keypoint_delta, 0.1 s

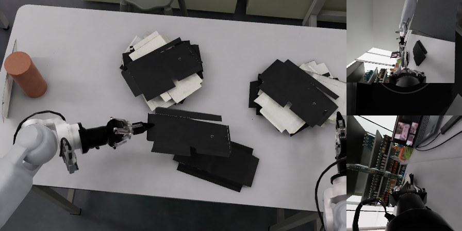R 452 1038 400, 8 22 97, 28 93 -23, 24. L -57 1000 363, 93 23 29, -15 95 -28, 1. Camera 1117, 0 93 36, 100 0 0

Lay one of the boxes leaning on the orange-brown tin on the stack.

R500500500501504499499496501 L508497504502500492502508487
